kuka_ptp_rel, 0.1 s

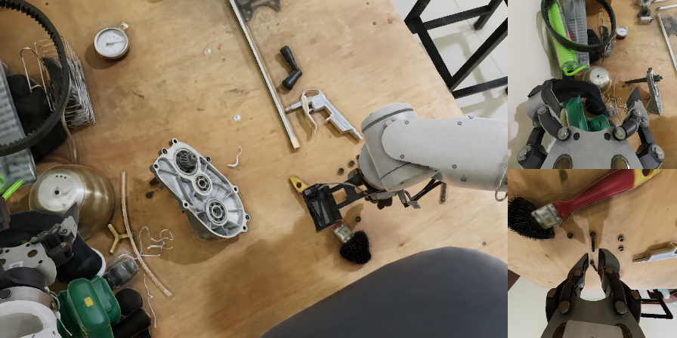R joints -35 -32 12 -108 -41 -31 73, 316 -246 30, -1 -1 -100, 100 -8 -1, 16. L joints 89 -85 -94 -127 78 -8 -64, 457 242 216, 81 -12 -57, -16 -99 -1, 121. Camera 194 28 1017, 23 -11 -97, -44 -90 0

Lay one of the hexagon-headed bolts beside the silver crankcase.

R: PTP_REL {A1 -0.16, A2 -0.27, A3 -0.15, A4 0.41, A5 -0.35, A6 0.07, A7 -0.48}
R: GRIP(15.8)
